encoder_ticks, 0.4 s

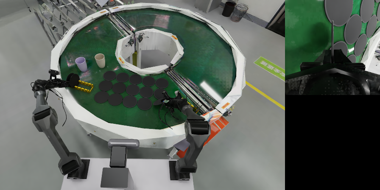R joints -2 107 -58 66 27 -3, 429 -220 83, 55 40 -74, 58 45 68, 5. L joints 31 136 -117 -45 55 66, 553 488 126, 69 -28 -67, 30 95 -9, 17. Camera -147 -47 1011, 56 -2 -83, 1 -100 3
2024,3268,1383,2802,2355,2014,5,2400,3597,714,1531,2672,2797,17

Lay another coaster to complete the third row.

2027,3262,1393,2849,2350,1994,0,2400,3595,714,1530,2670,2797,16
